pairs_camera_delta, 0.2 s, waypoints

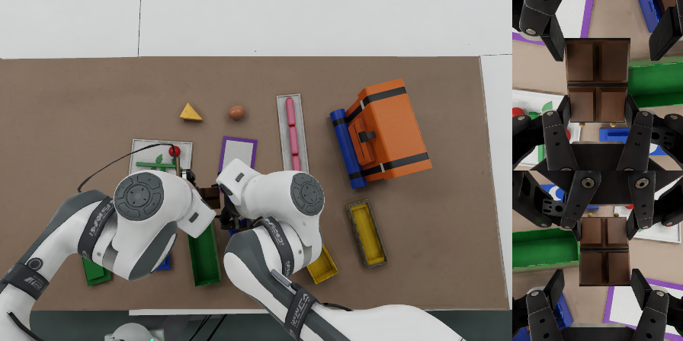R -104 80 729, -56 13 82, -7 -99 12, 76. L -162 77 736, 1 12 99, 7 99 -12, 58. Camera 870, -1 -12 -99

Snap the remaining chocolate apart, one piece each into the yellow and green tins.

R: position x=-7 y=-7 z=+7 rotation rx=-0.2 ry=-0.4 rz=-0.4 grip=+1 | L: position x=+0 y=-1 z=+0 rotation rx=-0.2 ry=+0.1 rz=-0.5 grip=-40
